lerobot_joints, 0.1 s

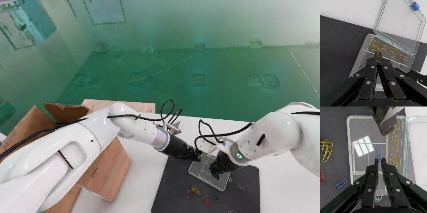R joints 96 -81 -88 49 -101 -64 56, 482 -43 46, 14 20 -97, 95 -30 7, 7. L joints -84 76 62 -27 84 57 -96, 510 12 36, 19 -54 -82, 18 -80 57, 0. Camera 225 20 713, 60 25 -76, 26 -96 -12
{"right_j1.pos": 96.4, "right_j2.pos": -80.9, "right_j3.pos": -88.2, "right_j4.pos": 49.3, "right_j5.pos": -100.6, "right_j6.pos": -63.8, "right_j7.pos": 56.2, "right_grip.pos": 7, "left_j1.pos": -84.2, "left_j2.pos": 76.2, "left_j3.pos": 62.0, "left_j4.pos": -26.5, "left_j5.pos": 84.4, "left_j6.pos": 57.3, "left_j7.pos": -96.1, "left_grip.pos": 0}

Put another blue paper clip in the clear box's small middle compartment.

{"right_j1.pos": 94.6, "right_j2.pos": -81.5, "right_j3.pos": -88.1, "right_j4.pos": 46.8, "right_j5.pos": -100.6, "right_j6.pos": -61.5, "right_j7.pos": 54.2, "right_grip.pos": 0, "left_j1.pos": -84.2, "left_j2.pos": 76.3, "left_j3.pos": 62.5, "left_j4.pos": -26.5, "left_j5.pos": 84.9, "left_j6.pos": 57.4, "left_j7.pos": -96.6, "left_grip.pos": 0}
